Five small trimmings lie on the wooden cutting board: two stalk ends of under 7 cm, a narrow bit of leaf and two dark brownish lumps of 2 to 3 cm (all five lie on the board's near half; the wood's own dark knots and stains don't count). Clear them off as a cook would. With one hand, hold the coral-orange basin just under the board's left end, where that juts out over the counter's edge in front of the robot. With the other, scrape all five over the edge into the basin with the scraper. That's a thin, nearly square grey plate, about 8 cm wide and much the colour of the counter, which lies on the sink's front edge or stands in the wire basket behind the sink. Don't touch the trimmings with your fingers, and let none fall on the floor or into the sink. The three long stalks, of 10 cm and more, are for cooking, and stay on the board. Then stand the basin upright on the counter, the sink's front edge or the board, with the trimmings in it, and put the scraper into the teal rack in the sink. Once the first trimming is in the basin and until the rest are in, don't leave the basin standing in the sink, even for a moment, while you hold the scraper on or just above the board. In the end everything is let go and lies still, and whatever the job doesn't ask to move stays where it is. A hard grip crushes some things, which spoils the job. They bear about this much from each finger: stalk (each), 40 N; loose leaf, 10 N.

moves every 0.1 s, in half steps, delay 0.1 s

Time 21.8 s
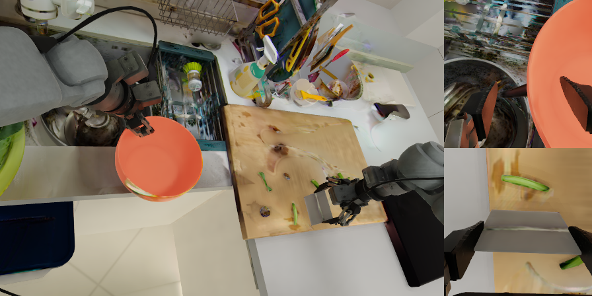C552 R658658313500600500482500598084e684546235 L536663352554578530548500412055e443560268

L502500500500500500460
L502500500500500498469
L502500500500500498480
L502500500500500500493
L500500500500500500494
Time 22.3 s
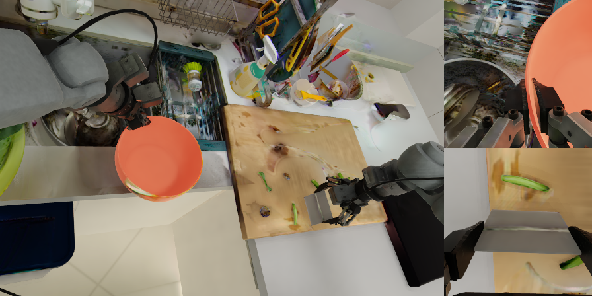C552 R658658313500600500482500598084e684546235 L537664353555578530548500412006e443560268

L500500500500500500494
L500500500500500500494
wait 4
L500476494
L501452486
L506454454500496500494
L512470424500492498494
Re490484506 L515490397500490498494
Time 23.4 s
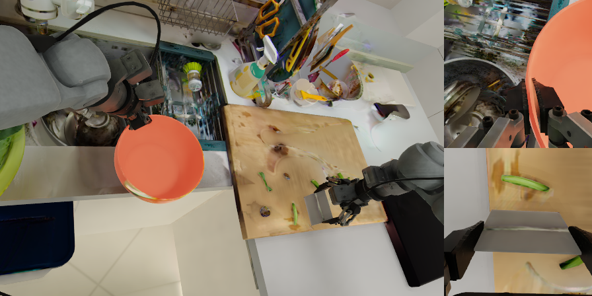C552 R658658313500600500482500598084e684546235 L536658348553578532551500414006e441557263

Re490480506 L515496391500490500494
L518500385498490500494
L516498385498490498494
L520506387498490498494e482492459
L523514391498488500494e489494475
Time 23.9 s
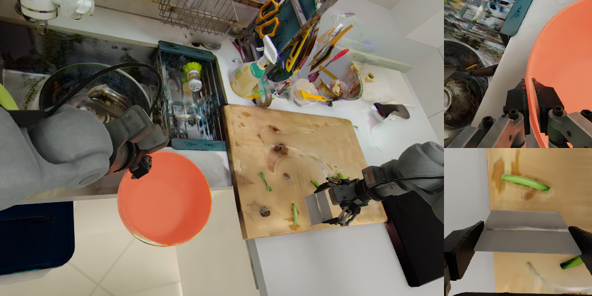C552 R658658312500600500482500598084e683544235 L538657323549578538561500421006e433558251

L536538416498490500494
Re492486504 L549558440498490498494
Re492486506 L556576467496492500494
L557580483496494500494
R494510504 L556578499498494498494
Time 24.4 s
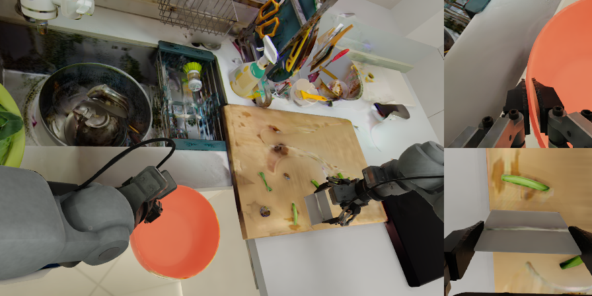C552 R658658313500600500482500598084e682543236 L546667310545578543569500428006e436561259

R488518505 L554578505498494498494
R490524504 L554574505498494500494
R496524500 L554568507500494500494
R500518498 L552548509e548562548
R500514496 L548530510500498498494e538548534
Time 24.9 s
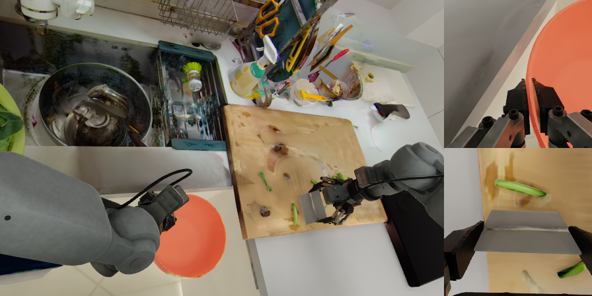C552 R656662314500600500482500598084e683545238 L560687311542578545573500432006e452578281

R500512498 L545510514
R500512498 L547504512
R500510498 L549498516
R502510498 L547498516
R502508498 L529496511e517518511
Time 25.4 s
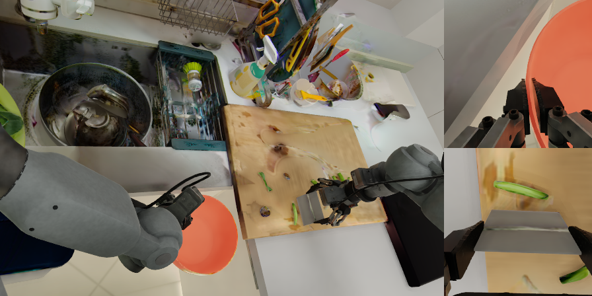C552 R656664314500600500482500598084e683546239 L571690314542578546574500433006e460585288

R500504498 L512498505e502514502
hold
hold
L500496502
L500496502
hold
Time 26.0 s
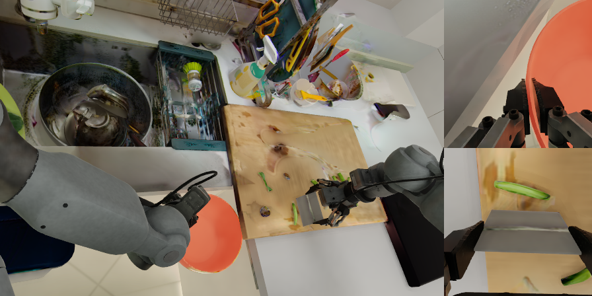C552 R656665313500600500482500598084e683546240 L574690315542578546574500432006e462587289

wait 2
R500504500
R500506500
R500508498
R500510498
R502510498
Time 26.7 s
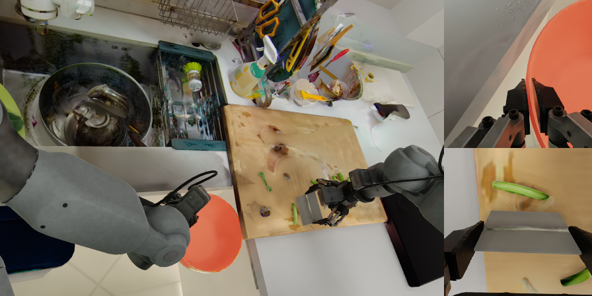C552 R656665314500600500482500598084e684546240 L574690315542578546574500432006e462587289

R500500500
hold
R500500500
hold
R480498495
R460498490500502500490
R441500485
R435502487500502500490
R425500486
R417500486
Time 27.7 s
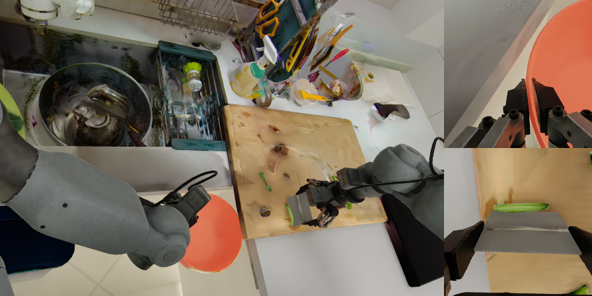C552 R645665312501600500485500599084e684548242 L574690315542578546574500432006e462587289

R413500484
R411500484498494502490e502516544
R417500484498488502490e496506548
R429502486500484500490
R435502483500486500490
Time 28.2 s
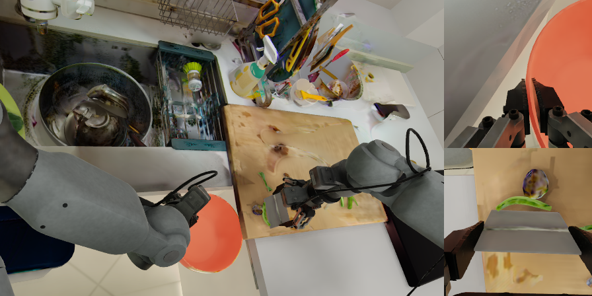C552 R625665309500600500481500598084e685552252 L574690315542578546574500432006e462587289

R439502483500488502490
R445502483500490502490e476472541
R449500485500492500490e466456542
R459500486500494498490
R457502484
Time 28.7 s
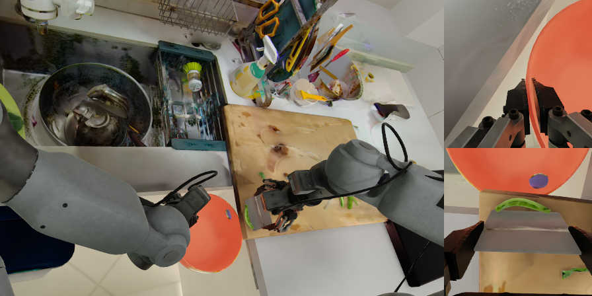C552 R611665305500600500473500596084e681549261 L574690315542578546574500432006e462587289

R469482488e465452516
R480460491498496500490e460434494
R513450517
R532450534
R567470563e494474464
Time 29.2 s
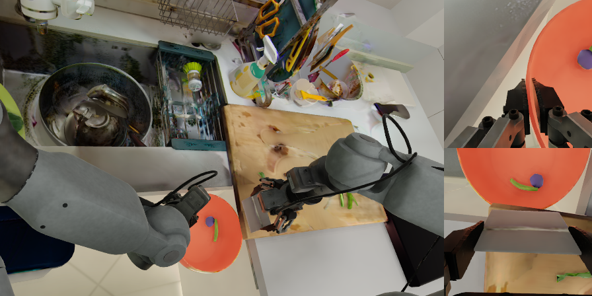C552 R607658304500600498471502596084e675540262 L574690315542578546574500432006e462587289

R590490583e495484478
R610500592
R608500593502502498490
R610500594
R610502592
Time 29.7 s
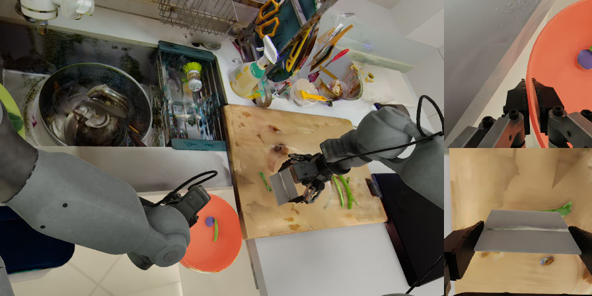C552 R629655324500600500469500595084e676539259 L574690315542578546574500432006e462587289

R606502589
R602502585
R573516562
R548532540
R521524517
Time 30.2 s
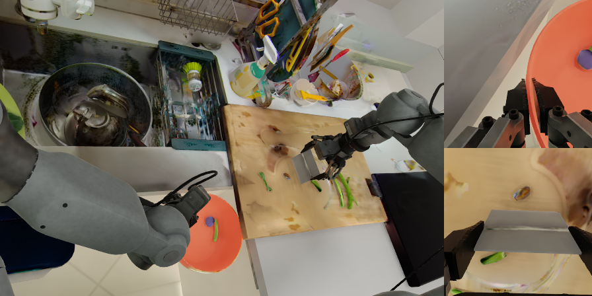C552 R651658343500600500470500596084e676544265 L574690315542578546574500432006e462587289

R508508506
hold
hold
hold
R500516500
R500530500
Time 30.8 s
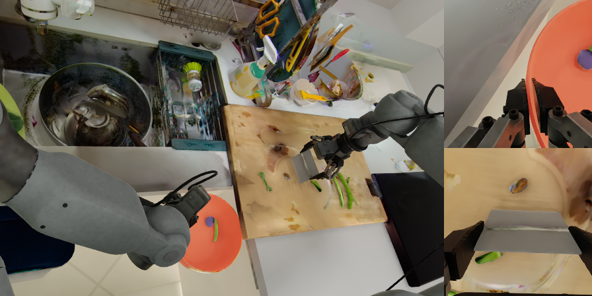C552 R653660344500600500471500596084e676545267 L574690315542578546574500432006e462587289

R486530491498494502490
R473522489498488502490
R457510484500480500490
R449504479500476500490
R439500473500470500490
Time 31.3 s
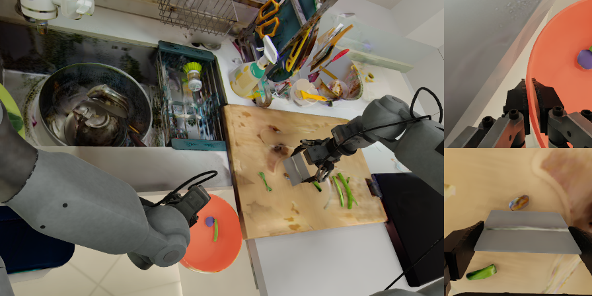C552 R648665342500600500462500592084e676546269 L574690315542578546574500432006e462587289

R437500469500464500490
R436500459500460500490
R436500455500460500490e502500494
R435500445498462500490e506502492
R431500439498462502490
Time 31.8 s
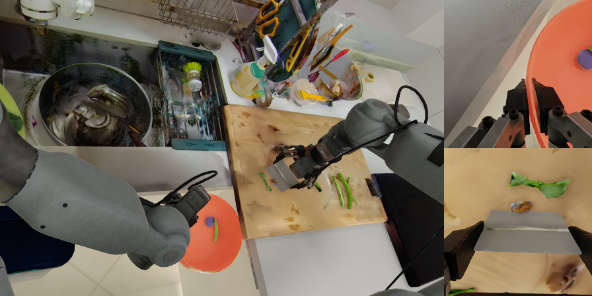C552 R633665333501600500435500576084e675544269 L574690315542578546574500432006e462587289

R431500429500468502490
R434498423500474502490
R440498423498482500490
R446500427500488500490
R451500436500492500490e504502492
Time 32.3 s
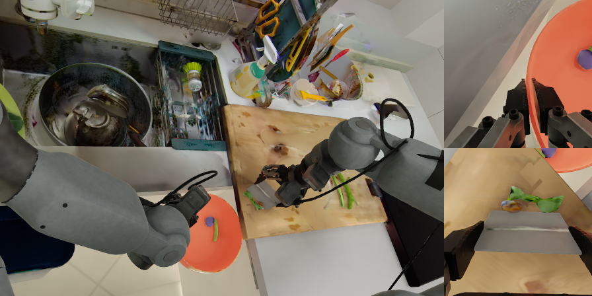C552 R619665318500600500420500560084e675543267 L574690315542578546574500432006e462587289

R459500440e504504496
R463498448
R467500448
R470500456
R472500461500500500490
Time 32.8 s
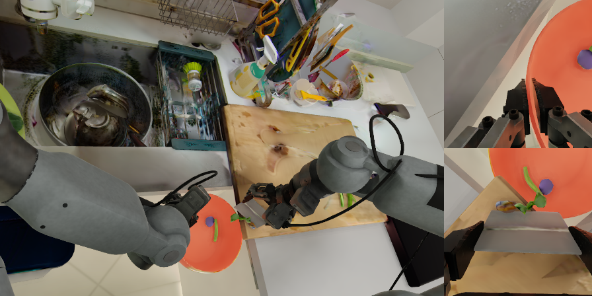C552 R608665303500600500418500558084e675542266 L574690315542578546574500432006e462587289

R474500463
R474500461500502500490
R483474473
R493448486
R523446519502504500490e533516446
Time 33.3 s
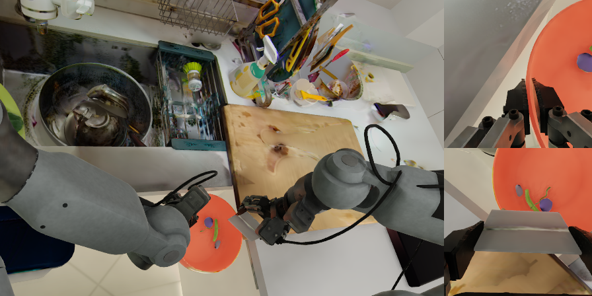C552 R603662295500600499419501559084e674541265 L574690315542578546574500432006e462587289

R552458537502508500490e541528438
R583480554502516502490
R605492565502518502490
R615500568500522502490e513502449
R617500572500524500490e496482466
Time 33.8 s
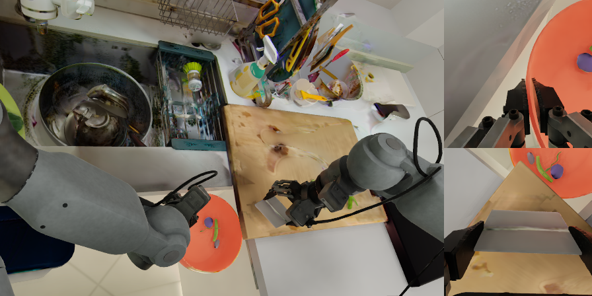C552 R618655304500600499424501564084e682547252 L574690315542578546574500432006e462587289

R623498572502524498490
R623500570502522500490
R623500570500522500490
R623500570500522500490e493494518
R623502570500522498490e491492528
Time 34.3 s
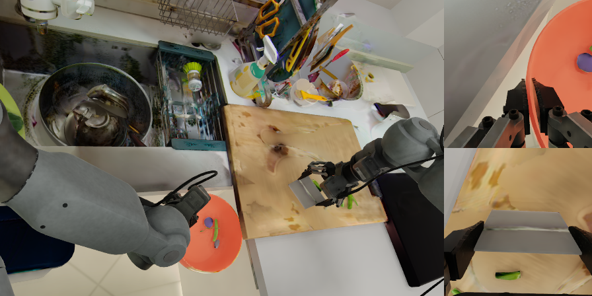C552 R650655323499600500437500578084e683546248 L574690315542578546574500432006e462587289

R625502566500522498490
R617502564500520500490
R613500564500520500490
R580514548500514500490e494510542
R553532531502510498490e492504536
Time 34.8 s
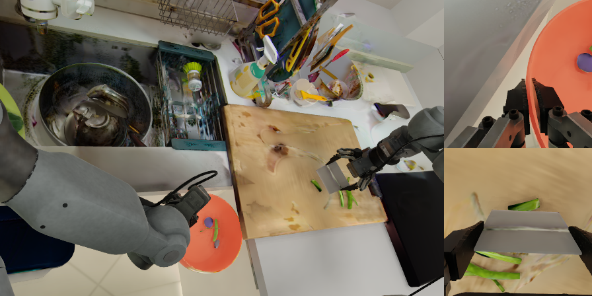C552 R675656337500600499449501586084e683549256 L574690315542578546574500432006e462587289

R526524509
R508510500
hold
hold
R500514500
R500530500
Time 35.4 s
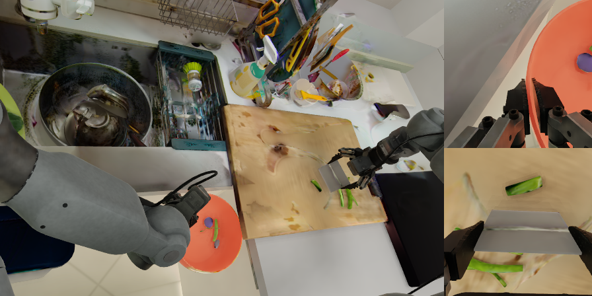C552 R682660341501600500453500588084e682550260 L574690315542578546574500432006e462587289

R486532491
R473522485
R457510478498500502490
R449502473498502502490
R439500469
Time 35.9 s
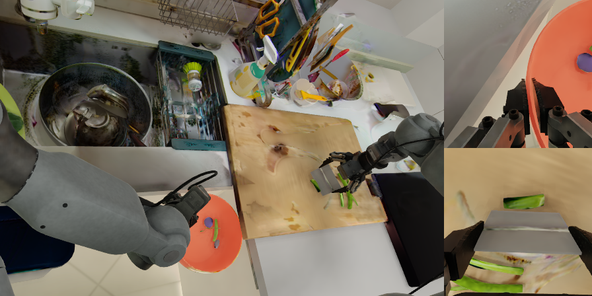C552 R676665338500600500454500589084e682550259 L574690315542578546574500432006e462587289

R434500465500502500490
R422500458
R414500454
R410502452
R410502452
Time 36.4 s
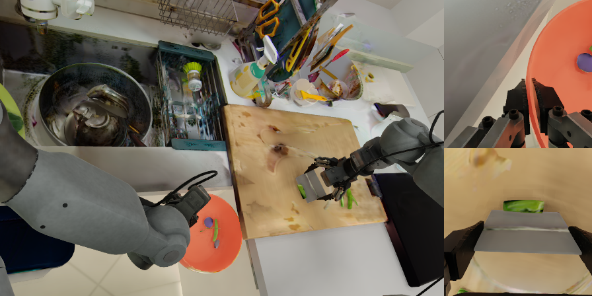C552 R659665330500600500456500590084e680545256 L574690315542578546574500432006e462587289

R410500454
R408500455
R410500456500496500490
R410500454
R412500452498494502490
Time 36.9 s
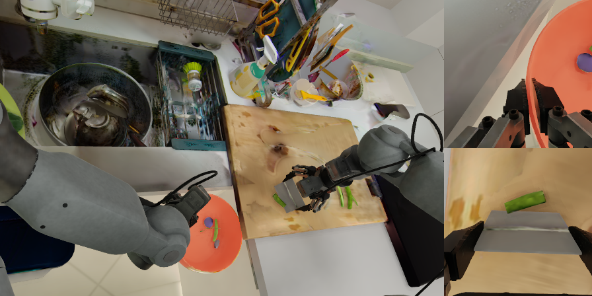C552 R639665321501600500456500590084e679542255 L574690315542578546574500432006e462587289

R416500454498494502490
R428500458500494500490
R436500463
R442502465e499510520
R446502467498496500490e499510524
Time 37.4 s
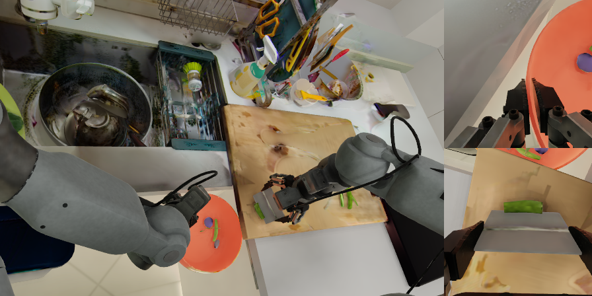C552 R619665310500600500454500589084e677542259 L574690315542578546574500432006e462587289

R451502470
R457500474
R461500476500496500490
R461500476
R469488478
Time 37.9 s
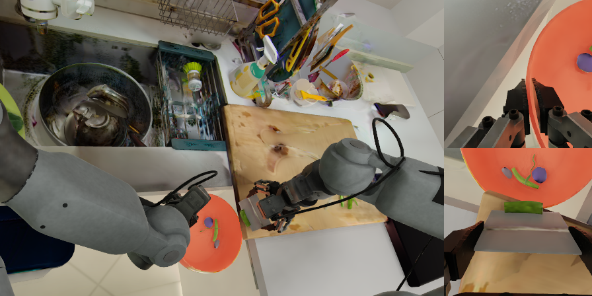C552 R608665304500600500452500588084e675542264 L574690315542578546574500432006e462587289

R475474483e480470497
R486454493e483464475
R498438502
R500458504
R500484506
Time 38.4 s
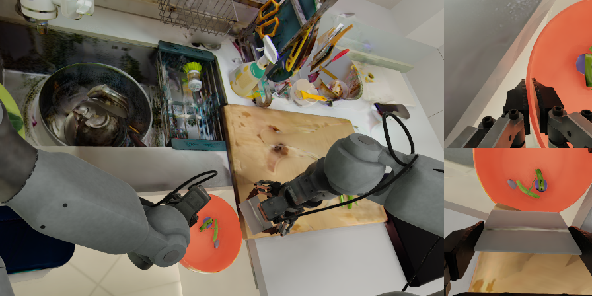C552 R604656301500600499451501587084e673537262 L574690315542578546574500432006e462587288

hold
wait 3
R497498516500508504490 L480500495
R494498532500520506490 L459500488
R491496556500534508490 L447500483
R489496568500540510490e487494519 L447496481
